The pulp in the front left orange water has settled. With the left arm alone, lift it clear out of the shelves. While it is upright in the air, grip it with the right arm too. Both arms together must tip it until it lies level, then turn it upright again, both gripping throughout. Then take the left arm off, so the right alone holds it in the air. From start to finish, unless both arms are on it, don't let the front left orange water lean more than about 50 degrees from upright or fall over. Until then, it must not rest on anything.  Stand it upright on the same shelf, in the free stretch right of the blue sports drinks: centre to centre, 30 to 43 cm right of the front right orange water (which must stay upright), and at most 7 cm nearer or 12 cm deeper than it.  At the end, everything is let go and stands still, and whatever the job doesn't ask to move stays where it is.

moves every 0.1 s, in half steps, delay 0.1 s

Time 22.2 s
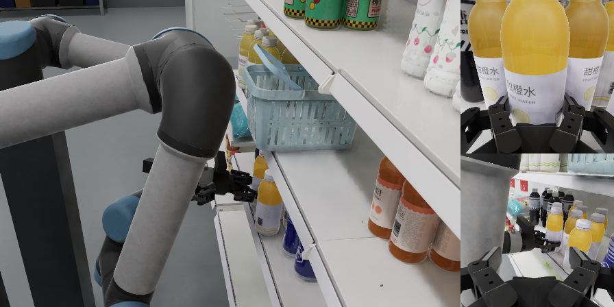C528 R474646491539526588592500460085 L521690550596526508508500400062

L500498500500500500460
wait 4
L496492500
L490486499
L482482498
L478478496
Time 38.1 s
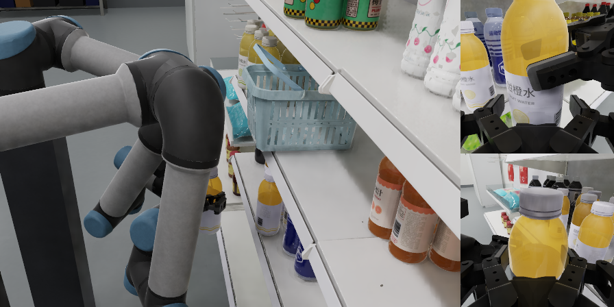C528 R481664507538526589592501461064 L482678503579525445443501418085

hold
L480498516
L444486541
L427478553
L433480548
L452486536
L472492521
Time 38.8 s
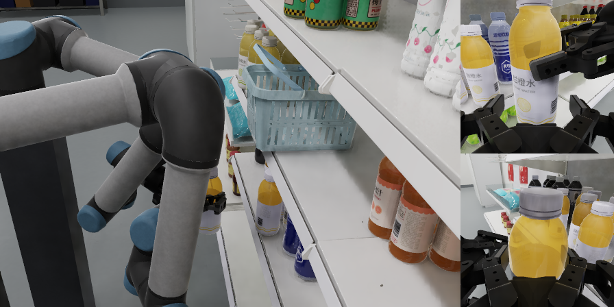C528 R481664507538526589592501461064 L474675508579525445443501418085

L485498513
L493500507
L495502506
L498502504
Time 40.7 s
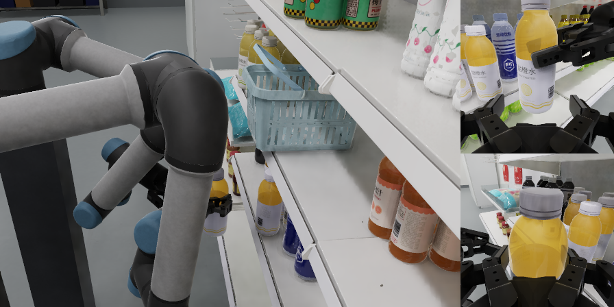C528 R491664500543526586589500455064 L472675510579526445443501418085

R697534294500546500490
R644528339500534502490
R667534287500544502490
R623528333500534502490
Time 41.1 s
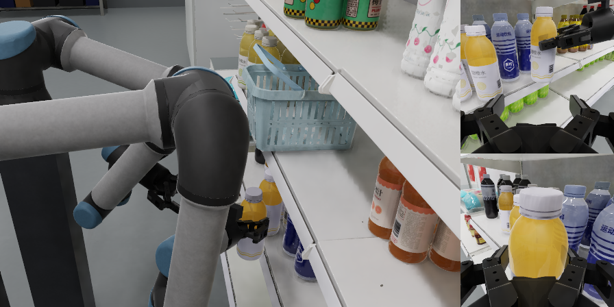C528 R512667479557525578581500441064 L472675510579526445443501418085

R642534283500542502490
R640536254500546502490
R610532296500536502490
R598530295500536502490
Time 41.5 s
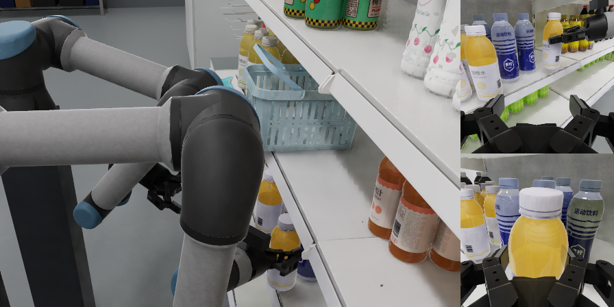C528 R531670450571525566568500427064 L472675510579526445443501418085

R570526336500528502490
R546522382500520502490
R527518424500514502490
R512514459500508502490
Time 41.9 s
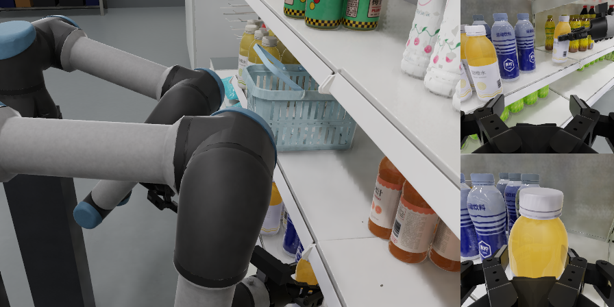C528 R538671435577526559561500421064 L472675510579526445443501418085

R504512478
R501510490
R499510494
R498510496
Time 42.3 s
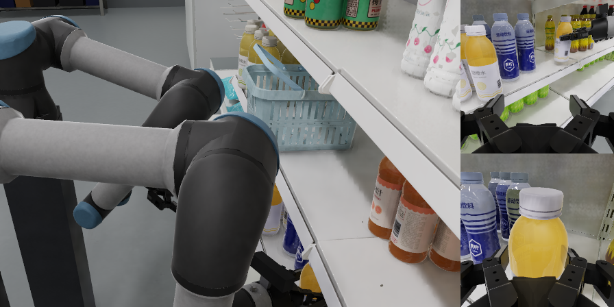C528 R539671433577526558560500420064 L472675510579526445443501418085

R498510496
R498510496
R498508496
R498506498
R500504498
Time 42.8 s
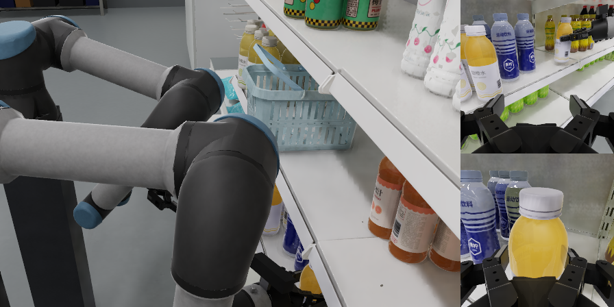C528 R538672433577526558560500420064 L472675510579526445443501418085

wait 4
R500502500
R500504500
R500506500
R500506500
R500508500
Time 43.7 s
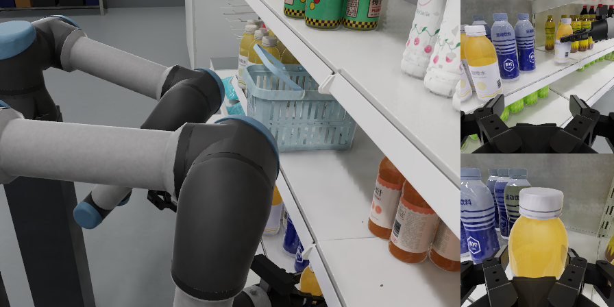C528 R539673433578526557560500420064 L472675510579526445443501418085

R498508500
R498508500
R498508500
R500506500
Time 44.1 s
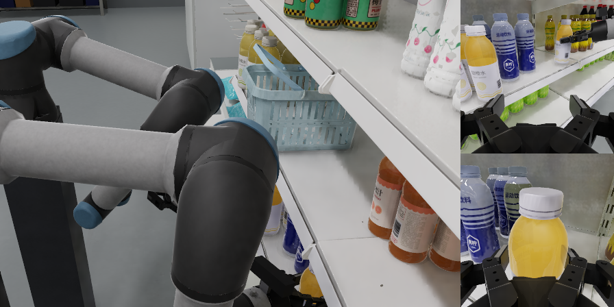C528 R538674432578526557559500420064 L472675510579526445443501418085

hold
hold
hold
hold
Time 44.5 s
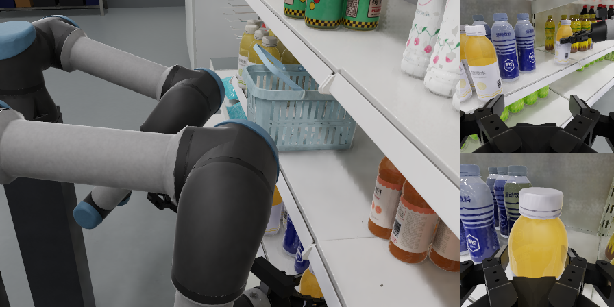C528 R539674432578526558560500420064 L472675510579526445443501418085

R498502502500500500521
R498502502500500500521
R498502500500500500521
R496502500500500500521
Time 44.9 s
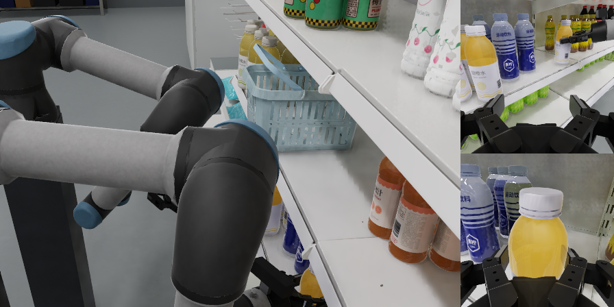C528 R539674432578526558560500420064 L472675510579526445443501418085

R489496493500500500521
R481488488500500500506
R475480484
R472476481
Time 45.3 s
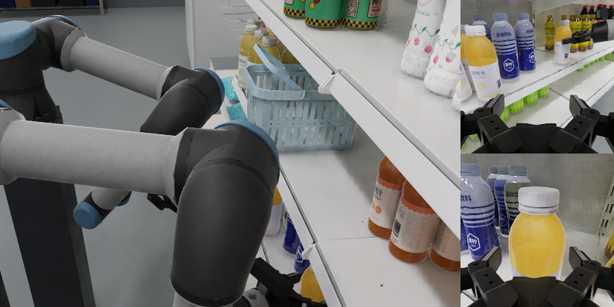C528 R537674432578526557559500420085 L472675510579526445443501418085

R472470479
R470468477
R470466477
R470464477
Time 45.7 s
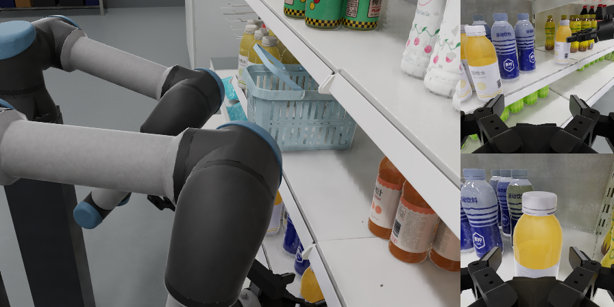C528 R533672429578526557559500420085 L472675510579526445443501418085

R470464477
R470464475
R470464475
R470464475
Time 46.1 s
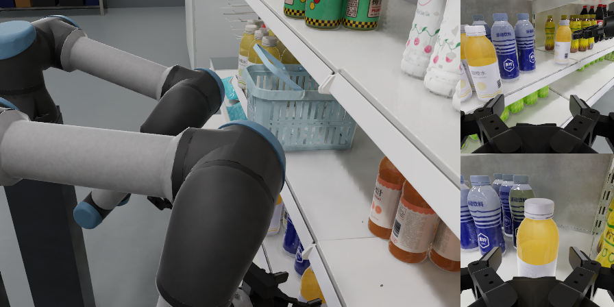C528 R529669426578526557559500420085 L472675510579526445443501418085

R478472482
R485478488
R493484493
R496488498
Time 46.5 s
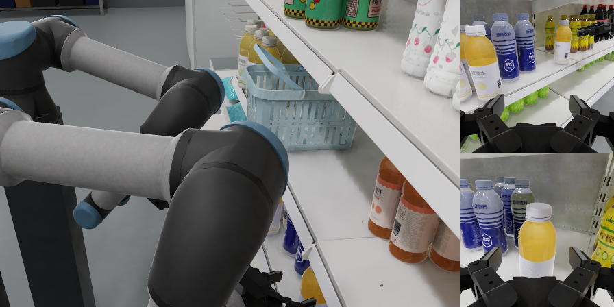C528 R527666424578526557559500420085 L472675510579526445443501418085

R500490498
R502492500
R502494500
R502494500
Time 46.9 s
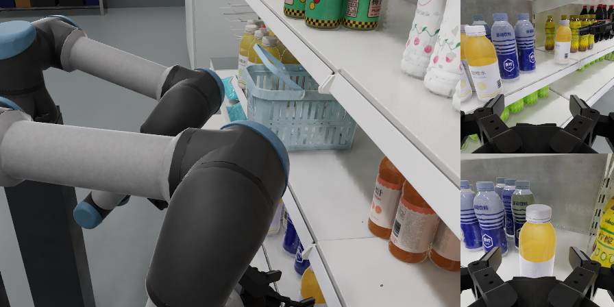C528 R526665424578526557560500420085 L472675510579526445443501418085

R502496500
R502496500
R502496500
R502496500
R502496500
R502496500
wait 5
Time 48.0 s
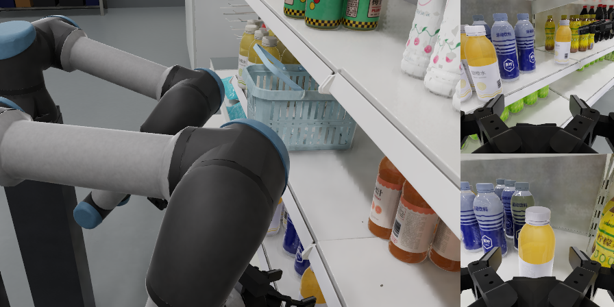C528 R527665424578526557560500420085 L472675510579526445443501418085

hold
hold
hold
hold
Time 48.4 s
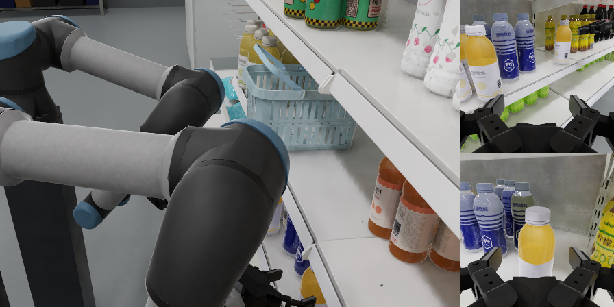C528 R527665424578526557560500420085 L472675510579526445443501418085

hold
hold
hold
hold
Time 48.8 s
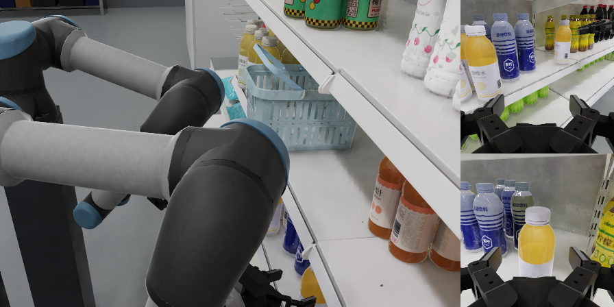C528 R527665424578526557560500420085 L472675510579526445443501418085

hold
hold
hold
hold
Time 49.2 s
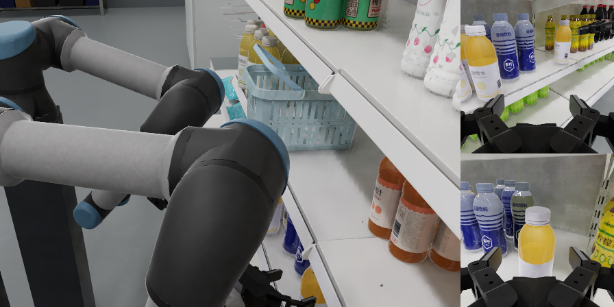C528 R527665424578526557560500420085 L472675510579526445443501418085

done
